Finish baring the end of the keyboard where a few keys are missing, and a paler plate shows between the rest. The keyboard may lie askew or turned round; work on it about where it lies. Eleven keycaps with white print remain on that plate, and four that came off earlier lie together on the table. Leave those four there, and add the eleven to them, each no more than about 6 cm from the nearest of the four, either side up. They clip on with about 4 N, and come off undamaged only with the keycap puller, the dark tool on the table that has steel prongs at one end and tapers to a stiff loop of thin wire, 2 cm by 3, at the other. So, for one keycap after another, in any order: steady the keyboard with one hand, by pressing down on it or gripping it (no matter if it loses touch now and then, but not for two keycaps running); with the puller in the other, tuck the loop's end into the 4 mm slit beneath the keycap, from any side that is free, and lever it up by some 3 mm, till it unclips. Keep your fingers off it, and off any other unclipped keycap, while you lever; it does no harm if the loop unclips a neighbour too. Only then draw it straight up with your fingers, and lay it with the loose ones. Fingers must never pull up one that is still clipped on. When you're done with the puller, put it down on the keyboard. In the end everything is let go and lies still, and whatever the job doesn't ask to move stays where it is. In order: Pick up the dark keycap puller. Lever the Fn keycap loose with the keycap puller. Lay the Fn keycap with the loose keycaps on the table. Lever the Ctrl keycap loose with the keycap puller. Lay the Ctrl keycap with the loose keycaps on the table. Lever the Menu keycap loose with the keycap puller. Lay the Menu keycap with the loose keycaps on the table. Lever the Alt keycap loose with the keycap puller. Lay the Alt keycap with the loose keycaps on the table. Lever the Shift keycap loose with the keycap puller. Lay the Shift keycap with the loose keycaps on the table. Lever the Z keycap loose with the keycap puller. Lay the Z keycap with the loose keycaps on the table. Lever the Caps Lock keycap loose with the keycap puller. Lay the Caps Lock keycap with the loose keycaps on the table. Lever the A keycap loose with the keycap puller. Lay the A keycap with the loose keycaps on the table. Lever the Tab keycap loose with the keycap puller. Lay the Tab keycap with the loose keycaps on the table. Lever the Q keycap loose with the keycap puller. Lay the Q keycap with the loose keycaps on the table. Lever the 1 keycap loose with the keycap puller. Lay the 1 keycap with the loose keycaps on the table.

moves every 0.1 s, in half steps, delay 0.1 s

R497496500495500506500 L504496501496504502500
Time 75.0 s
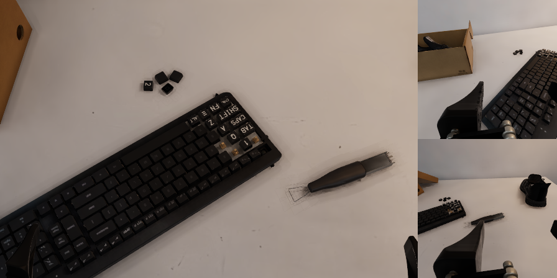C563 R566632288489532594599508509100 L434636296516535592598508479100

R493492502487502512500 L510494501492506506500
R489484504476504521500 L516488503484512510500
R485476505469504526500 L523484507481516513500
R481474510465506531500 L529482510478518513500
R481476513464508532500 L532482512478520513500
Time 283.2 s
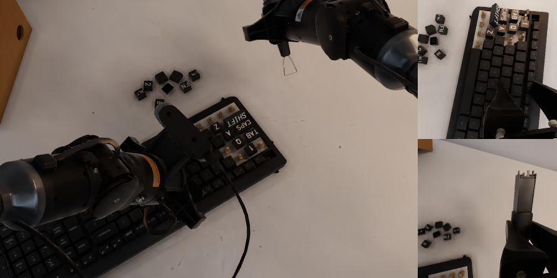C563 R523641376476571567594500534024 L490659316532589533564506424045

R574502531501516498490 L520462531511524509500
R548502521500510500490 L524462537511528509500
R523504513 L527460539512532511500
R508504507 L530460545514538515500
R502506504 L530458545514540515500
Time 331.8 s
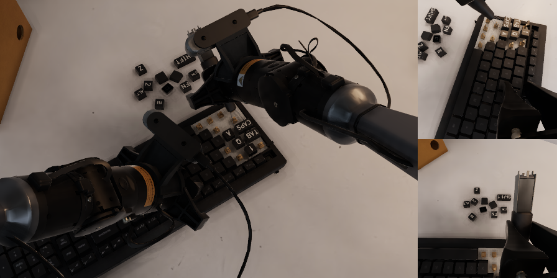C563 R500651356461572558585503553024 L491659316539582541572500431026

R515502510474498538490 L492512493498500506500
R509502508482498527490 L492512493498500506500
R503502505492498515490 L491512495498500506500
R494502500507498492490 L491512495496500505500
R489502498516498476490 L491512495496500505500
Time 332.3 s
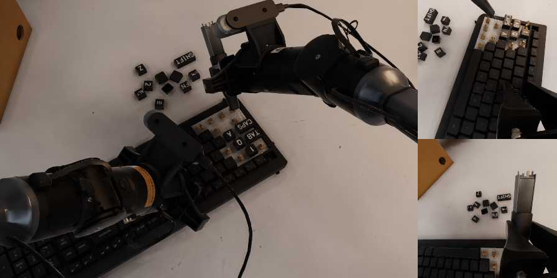C563 R502651357449571549583524551024 L492659316539582541572500431026

R489502498522500469490 L491512495498500506500
R486502498525498466490 L491512495498500506500
R489500501521498473490 L492512493496500505500
R490500505513500482490 L490512494496500505500
R492498509508500491490 L490512494496500505500
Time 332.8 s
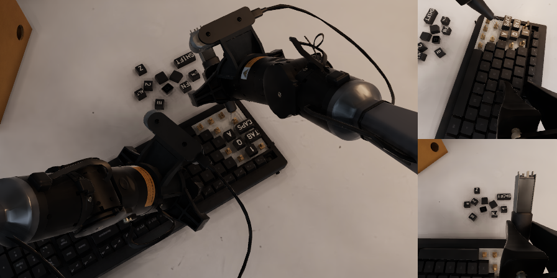C563 R500651356462573557585504553024 L492659316540582541572500431026

R492496512 L491512495496500505500
R492494515 L491512495498500506500
R492494515 L492512493498500506500
R492494515 L492512493496498505500
R492494512 L491512495496500505500
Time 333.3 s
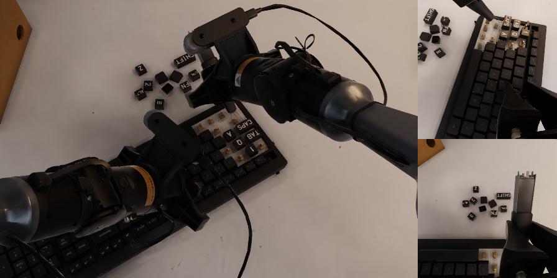C563 R499652356464574557586501552024 L492659316540582541572500431026

R492492512506498500490 L491512495496500505500
R494492513506498500490 L492512493498500506500
R494492513506498500490 L491512492498500506500
R492492512506498502490 L490512494496500505500
R494492510 L491512495496500505500
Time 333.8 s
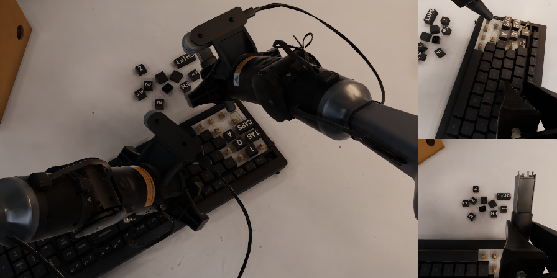C563 R499652357465574557585500552024 L492659316540582541572500431026

R495494509 L492512493496500505500
R495494506 L491512492496500505500
R496494505 L491512495498500506500
R497496503 L491512495498500506500
L491512492496498505500
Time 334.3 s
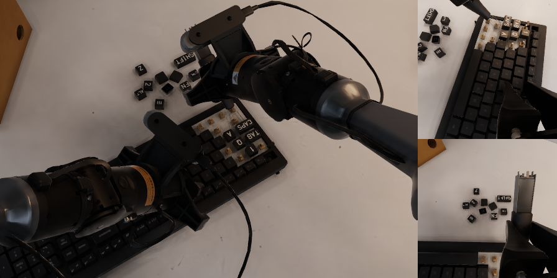C563 R498652357464573558585500553024 L492659316540582541572499431026

L491512492496500505500
L491512495495500506500
L492512493495500506500
L491512492498500506500
L490512494498500506500
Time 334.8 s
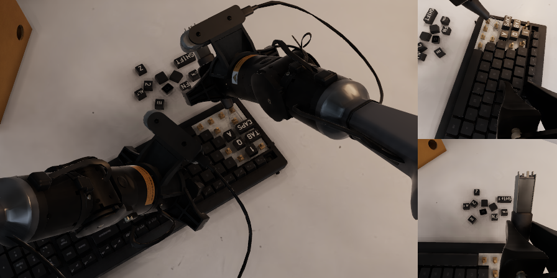C563 R498651358464573558585500553024 L492659316540582540572499431026

L491512492498500506500
L491512492496500507500
L491512492495500506500
L491512492496500505500
L490512494498500506500
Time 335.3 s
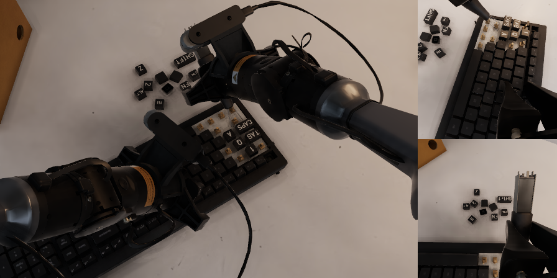C563 R498651358464573558585500553024 L492659316540582541572499431026

L491512495498500506500
L491512492496498505500
L491512492495500506500
L490512494495500506500
L490512494496500507500
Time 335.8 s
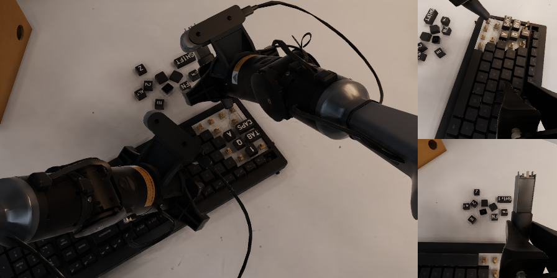C563 R498651358464573558585500553024 L492659316540582541572499431026

L491512492498500506500
L491512492498500506500
L490512494498500506500
L490512494495500506500
L491512492495500506500
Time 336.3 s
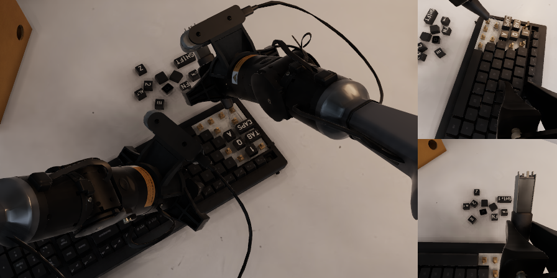C563 R498651358464573558585500553024 L492659316540582541572499431026

L491512492498500506500
L490512494498500506500
L491512492498500506500
L491512492496500507500
L491512492495500506500
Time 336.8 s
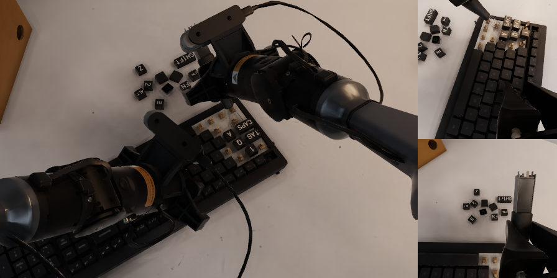C563 R498651358464573558585500553024 L492659316540582541572500431026

L491512492496500505500
L491512492498500506500
L490512494496500507500
L491512492495500506500
L491512492496500505500
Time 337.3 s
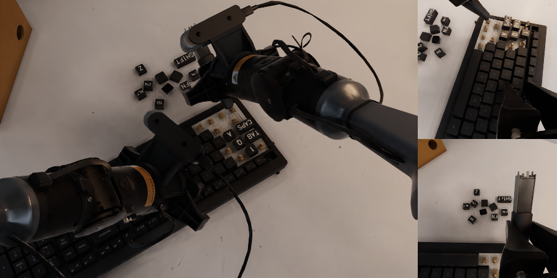C563 R498651358464573558585500553024 L492659316540582541572499431026

L491512492498500506500
L491512492496500507500
L490512494498500506500
L491512492496500505500
L491512492495500506500
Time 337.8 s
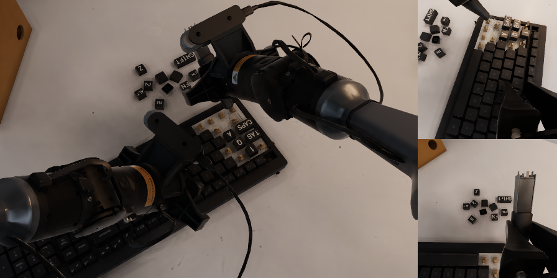C563 R498651358464573558585500553024 L492659316540582541572499431026

L490512494495500506500
L491512492498500506500
L491512492498500506500
L491512492498500506500
L491512492496500507500
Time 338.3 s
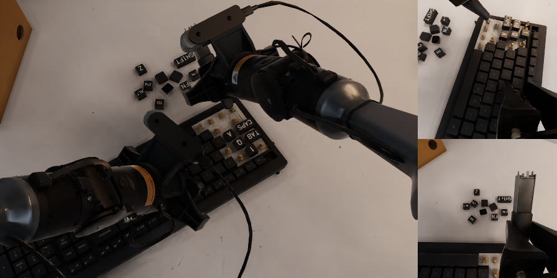C563 R498651358464573558585500553024 L492659316540582541572499431026

L490512494495500506500
L490512494495500506500
L491512492498500506500
L491512492498500506500
L491512492498500506500
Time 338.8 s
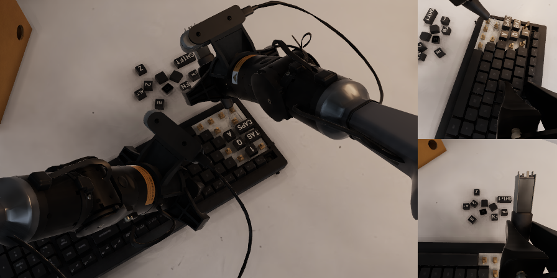C563 R498651358464573558585500553024 L492659316540582541572499431026

L491512492496500507500
R501494498 L491512492495500506500
R501488498 L491512492496500505500
R501482498 L491512492498500506500
R501476498503500500490 L491512492496500507500
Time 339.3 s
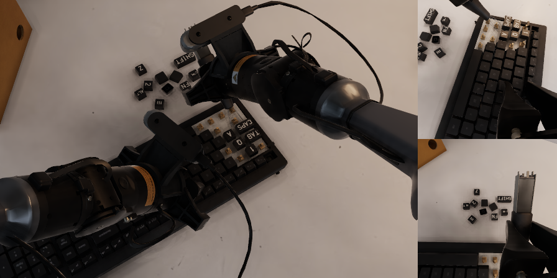C563 R498651357464573558585500553024 L492659316540582541572499431026

R500466497504500501490 L491512492495500506500
R500460500506500502490 L491512492495500506500
R509460508506502502490 L494504498498500506500
R518460516504504501490 L497496500498500506500
R541470529504508501490 L500486503498500506500
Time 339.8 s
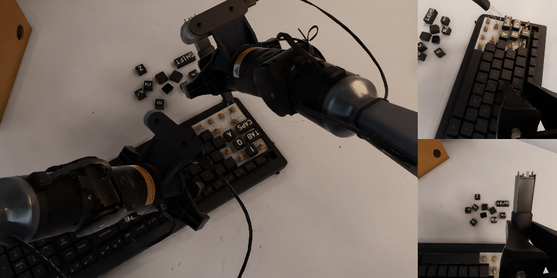C563 R498646358463571559585501552024 L492659316540582540572499431026

R566478540503514500490 L503476505498500506500
R568486538501514498490 L505474507
R570488538500516500490 L518468522495506506500
R573488538500516500490 L532460539491512511500
R566488531502514501490 L538456544492514509500
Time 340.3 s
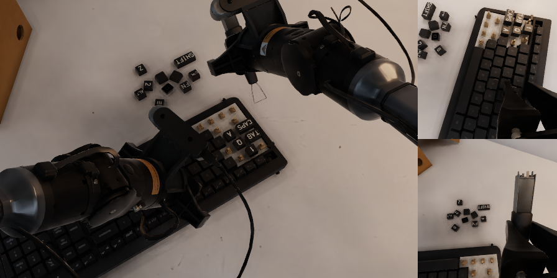C563 R510643365469571563590500545024 L491659316533588535571501429026

R571488531502516501490 L546456554493514508500
R576490532502516501490 L552456562493514508500
R568492528500514500490 L549458559496512505500
R573492527501516498490 L549460559496514505500
R570494524501514498490 L548462558496514505500
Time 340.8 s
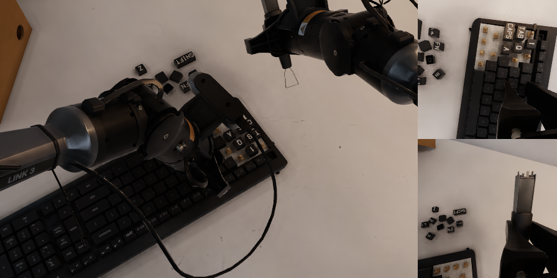C563 R524642371475571566594501535024 L497659324524595521563502422026

R568494523500514500490 L548462558496514505500
R549496514500510500490 L537462543500508500500
R542496510500508500490 L531464538501506498500
R535496509500508500490 L529466536503506497500
R537496509500508500490 L531464538503506497500
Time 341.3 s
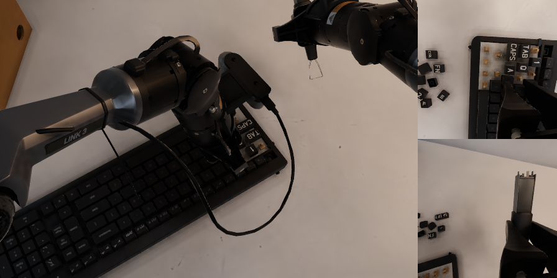C563 R534642375481571568596500527024 L502659330517598512557501417026

R533498508500506500490 L529464536504506495500
R529498507501506498490 L528462532505504494500
R526498504 L526462531505504494500
R523498504500504500490 L528464532507504492500
R526500504500504500490 L526466531507504492500
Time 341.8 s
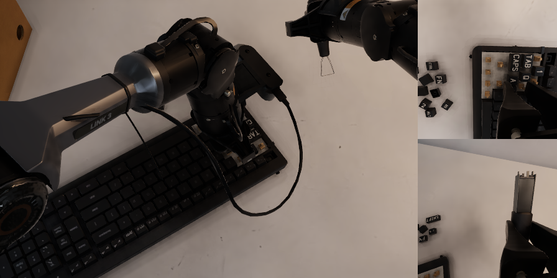C563 R539642376483571569597500523024 L505660333513599508553499415026

R526500504 L525466530507504492500
R519500503 L522468527507502492500
R511500502 L519468524508500491500
R507500501 L518468522509500489500
R506500500 L517468520509500489500
